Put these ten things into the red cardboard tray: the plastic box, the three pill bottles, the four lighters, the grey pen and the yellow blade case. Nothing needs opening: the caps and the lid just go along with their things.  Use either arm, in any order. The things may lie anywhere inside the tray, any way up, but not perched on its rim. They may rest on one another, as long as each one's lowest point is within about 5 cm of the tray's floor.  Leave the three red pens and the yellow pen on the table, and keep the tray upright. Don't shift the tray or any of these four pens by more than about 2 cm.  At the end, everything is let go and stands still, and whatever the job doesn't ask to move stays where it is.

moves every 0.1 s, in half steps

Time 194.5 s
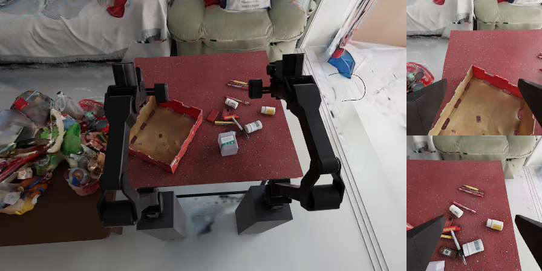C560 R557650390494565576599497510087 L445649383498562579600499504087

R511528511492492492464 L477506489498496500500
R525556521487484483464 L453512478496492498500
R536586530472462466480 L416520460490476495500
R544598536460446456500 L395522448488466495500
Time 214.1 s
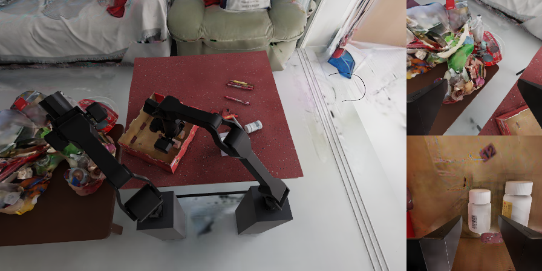C560 R464707364494600503541500591045 L387661355451571551570498571087

R532376506500490498500
R571398516502482498513
R607432522502474496513
R631478531502466496506
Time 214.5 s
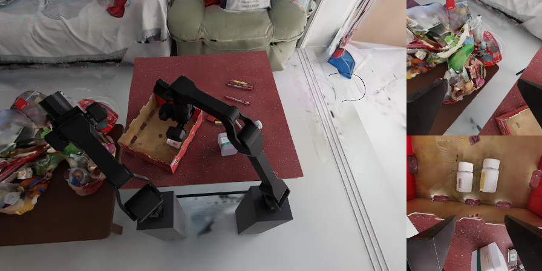C560 R480690368495600502527499596058 L387661355451571551570498571087

R640500533502462494500
R643514532502460494500
R643520532500458494500
R643522532500456494500
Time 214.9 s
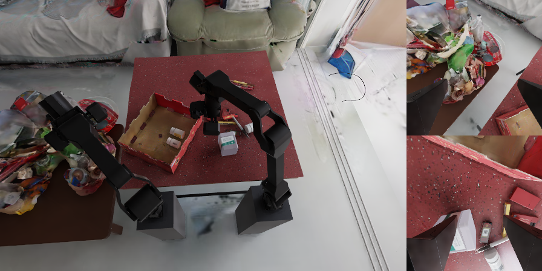C560 R509692375497600501499499600057 L387661355451571551570498571087

R643524532500456494500
R643526532500460494500
R642526534500462494500
R641526531500468494500
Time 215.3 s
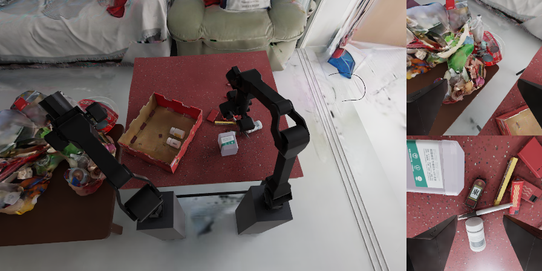C560 R537697381499600501472499596057 L387661355451571551570498571087

R637526531500472496500
R607522524498482496500
R577516516498490498500
R536508508
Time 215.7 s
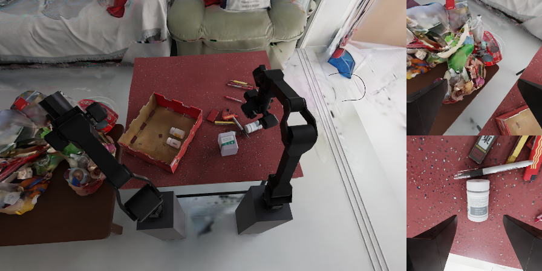C560 R557700386501600500461500592057 L387661355451571551570498571087

R512504503
hold
hold
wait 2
R494524500
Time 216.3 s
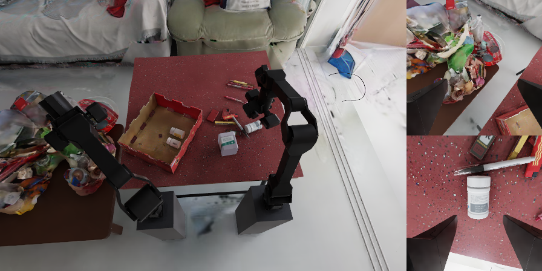C560 R558701386501600500461500592057 L387661355451571551570498571087

R490548497
R494560498
R498558502
R500546502
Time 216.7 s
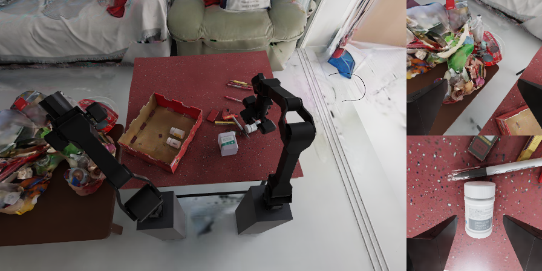C560 R556712386501600500461500592057 L387661355451571551570498571087

R500536500
R500518500502502500460
R500508500500502500460
R500500500500500500460
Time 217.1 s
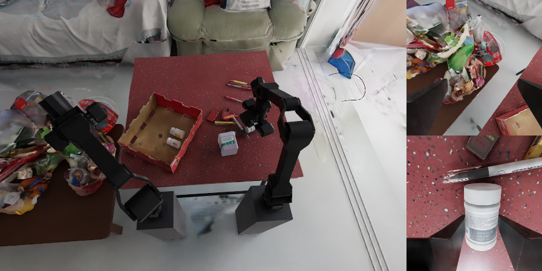C560 R556716386501600500461500592036 L387661355451571551570498571087

R500498500500500500465
R500486500500500500465
R500472500500500500465
R500446500
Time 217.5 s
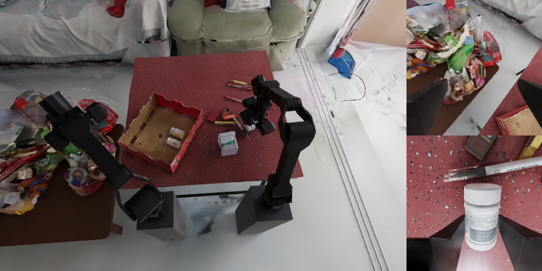C560 R556713386501600501461500592036 L387661355451571551570498571087

R498430498
R498452498
R500484500
hold
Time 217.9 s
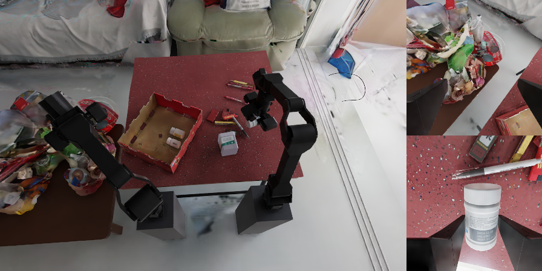C560 R556704385501600500461500592036 L387661355451571551570498571087

hold
hold
R474482491500502500490
R449466481500504500490
R409444469498512502490
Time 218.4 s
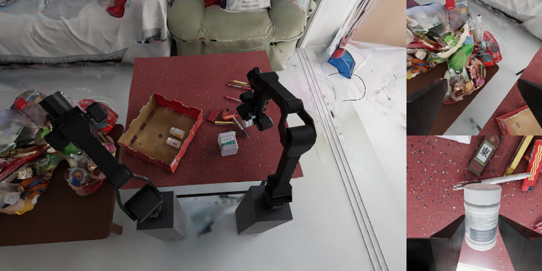C560 R549700383501600500463500593036 L387661355451571551570498571087

R390434458496520504490
R372434453496526504490
R370442451494530504490
R366454451494532504490
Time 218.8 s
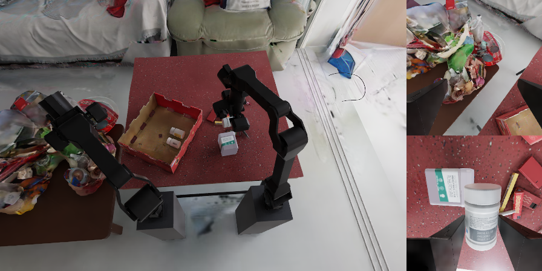C560 R524688374499600496481503598036 L387661355451571551570498571087

R364464449492534506490
R362474449492538506490
R362482449492538506490
R360490449494538508490
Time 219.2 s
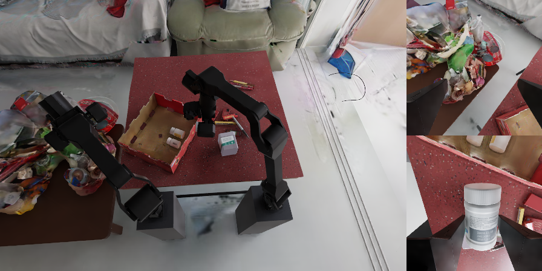C560 R496683363495600492507508599036 L387661355451571551570498571087

R359496449495536512490
R360498451495536514490
R358498451495534514490
R386510460494524508490
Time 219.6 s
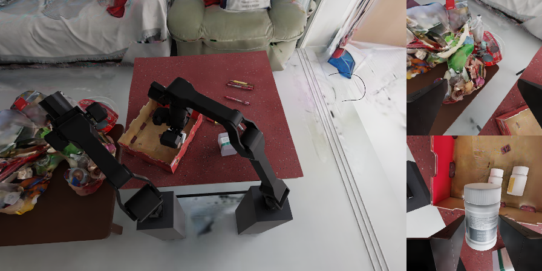C560 R468684353486599492529512595036 L387661355451571551570498571087

R415522470492518504490
R459566486490514493490
R484606495487514485490
R498620500489508485490
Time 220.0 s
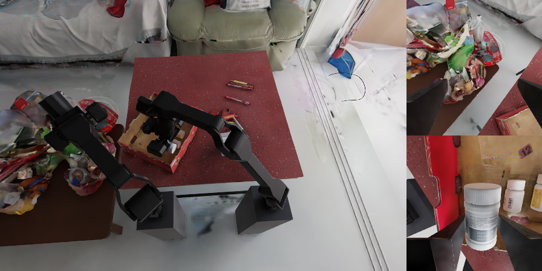C560 R460696350489599487538516591036 L387661355451571551570498571087

R500612500493504490490
R500582502
R498560500
R498530500500500500516
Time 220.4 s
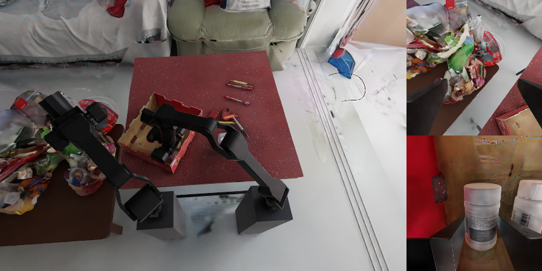C560 R461714350493599484540517590036 L387661355451571551570498571087

R498510500500500500516
R498498502502500500516
R500500500
hold
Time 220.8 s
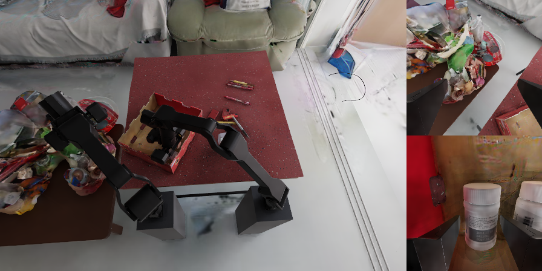C560 R461715350493599485540517590050 L387661355451571551570498571087

hold
hold
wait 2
R500468502
R500436500
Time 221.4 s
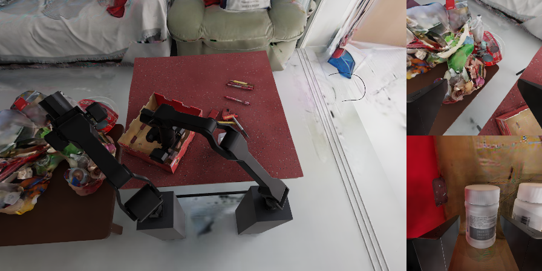C560 R460714351493599485540516590050 L387661355451571551570498571087

R518394503502506502500 L528508501498500500500
R538374506506512500500 L556514503496502498500
R579392518510524497500 L596526503490506495500
R613420524511532491500 L620534502486508493500
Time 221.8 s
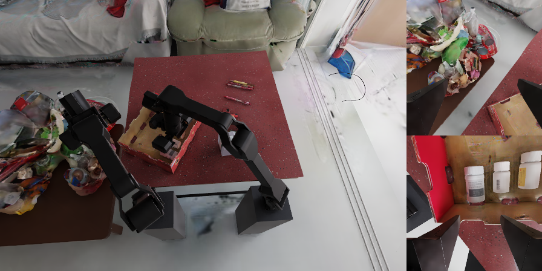C560 R471689352493599490550512586050 L401664356453574549572500569087

R633450529513538489500 L634536503480510493500
R641464529513542487500 L634536503478512491500
R643472530517548489500 L634534503475514489500
R643470530520550491500 L632534503475516489500
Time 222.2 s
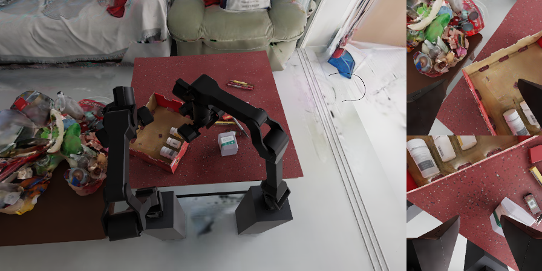C560 R499681358500600502575499566050 L428671356462584540579506561087

R643472530522554493500 L634534503473518489500
R643472530524556493500 L636534505473520487500
R641472531526556497500 L636532505473522485500
R643474532528556499500 L638532503473524485500
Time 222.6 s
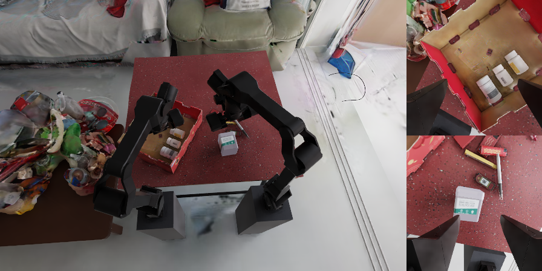C560 R528675365507598518594487532050 L455677356475593527587510548087

R643478530528554501500 L638532503473522485500
R643478530528552501500 L638532503473522485500
R643480530528550503500 L638530503477522483500
R643480530528546505500 L638530505479522483500
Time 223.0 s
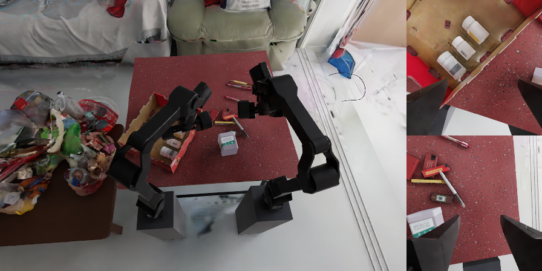C560 R557671371515593533599486493050 L482683357488598513594507532087

R643484530526542507500 L638530503481520485500
R643484532524538507500 L640530503483518485500
R639488531522530507500 L638528505487516487500
R639492531518526505500 L634528505487514489500
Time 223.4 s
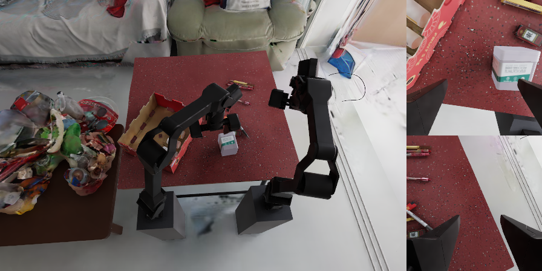C560 R585668377520588543594495467050 L510689358499600503598501521087

R607496524512516503500 L604520503490508493500
R577496518508508502500 L574514502494504496500
R536500510 L536508500
R510500505 L510504501
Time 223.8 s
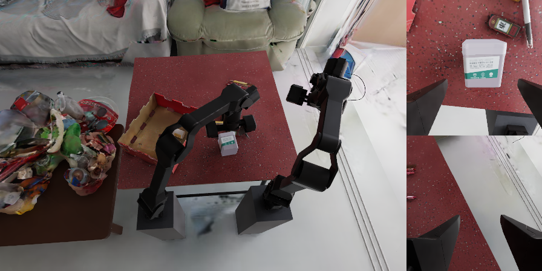C560 R599668380521586546592498462050 L522692358501600500598500518087

hold
hold
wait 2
L504526506
L509552511500500498500
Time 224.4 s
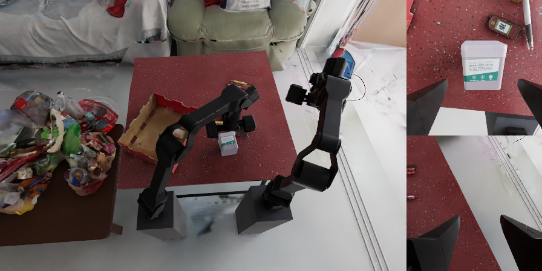C560 R598668380521586546592498462050 L523695359501600500598499518087

L508566508
L506564504
L502552502
L502540500
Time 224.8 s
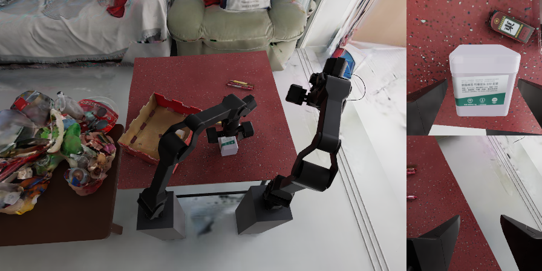C560 R598668380521586546592498462050 L523707360502600500598499518087

L500520500500500500460
L500510500500500500460
L500502500500500500460
L498500500500500500460
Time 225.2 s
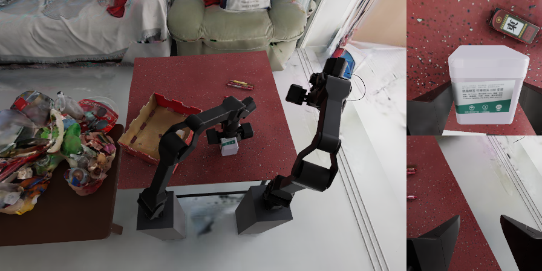C560 R598668380521586546592498462050 L523709360502600500598499518064

L498486500500500500460
L500474498500500500460
L500446500
L498430500
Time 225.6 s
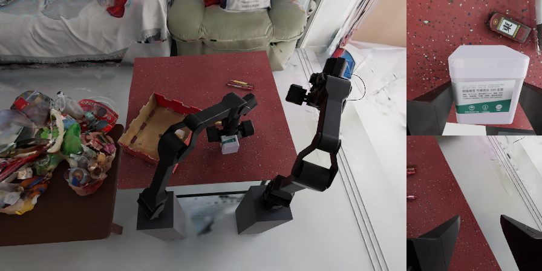C560 R598668380521586546592498462050 L524702360502600500598498518064

L498450500
L500484500
hold
hold
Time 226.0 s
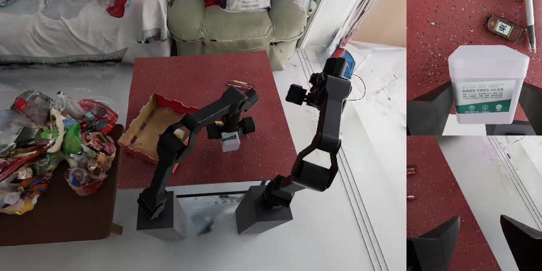C560 R598668380521586546592498462050 L523698360502600500598498518064

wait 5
L484478507
L467456516500504500490
L434436535502510500490
L412426545502516500490
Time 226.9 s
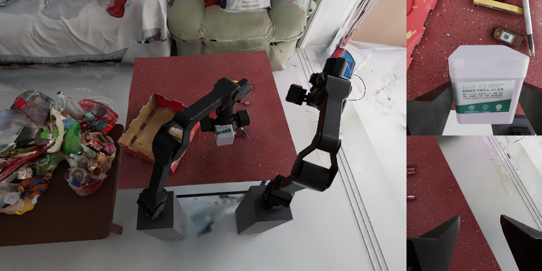C560 R598668380521586546592498462050 L515688365502600500599498514064

L393436556504522500490
L389450558506526500490
L384470564508528500490
L380478566510528501490
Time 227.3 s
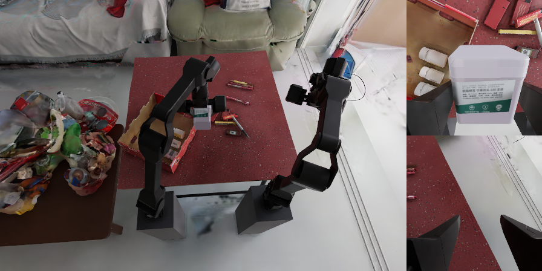C560 R598668380521586546592498462050 L492679377504600503600496496064

L380490566508530502490
L380494566508532504490
L380498566508532506490
L380502566506530506490
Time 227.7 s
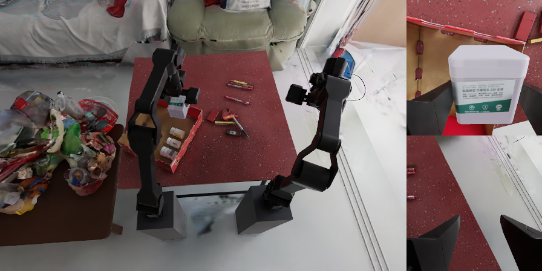C560 R598668380521586546592498462050 L468678390504600507597498475064

L386518564504526506490
L393536560502522506490
L424572544492518506490
L450600531484516503490
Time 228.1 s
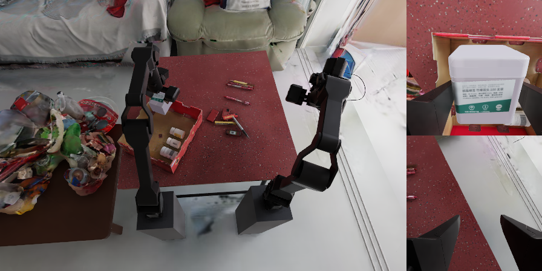C560 R598668380521586546592498462050 L449688400503600505592499461064

L481606513486510501490
L494598506494504500490
L500574502
L502554502
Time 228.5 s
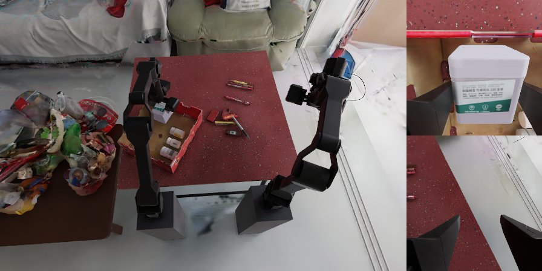C560 R598668380521586546592498462050 L447706401503600500591498458064

L500526500500500500515
L500510500498500502515
L500502498498500502515
hold
